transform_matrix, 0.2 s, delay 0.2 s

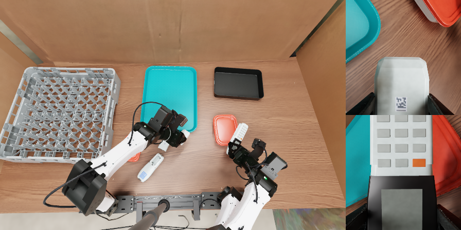R 216 -301 135, 77 25 -59, -25 -73 -63, 53. L 271 -69 126, 5 -61 -79, -64 -63 45, 44. Camera 54 -33 945, 37 0 -93, -4 -100 -1
right matrix: 0.591 -0.246 0.768 0.216 -0.632 -0.733 0.252 -0.301 0.501 -0.634 -0.589 0.135; gripper: 0.053
left matrix: 0.771 -0.635 0.049 0.271 -0.479 -0.629 -0.613 -0.069 0.420 0.449 -0.789 0.126; gripper: 0.044

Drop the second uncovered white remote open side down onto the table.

right matrix: 0.611 -0.287 0.738 0.206 -0.492 -0.868 0.070 -0.368 0.620 -0.406 -0.672 0.141; gripper: 0.013
left matrix: 0.638 -0.762 0.112 0.265 -0.652 -0.612 -0.447 -0.102 0.409 0.212 -0.888 0.113; gripper: 0.000
